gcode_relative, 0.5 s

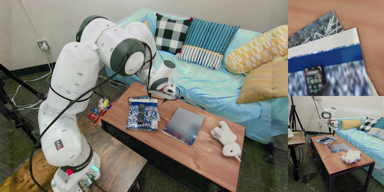R 548 -74 568, -1 13 -99, 28 -95 -13, 80. Camera -65 -383 1369, 57 37 -73, 56 -83 1

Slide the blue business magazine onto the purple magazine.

G91 G1 X-7.2 Y1.0 Z59.6 A-3.5 B-1.1 C0.3 S79.8
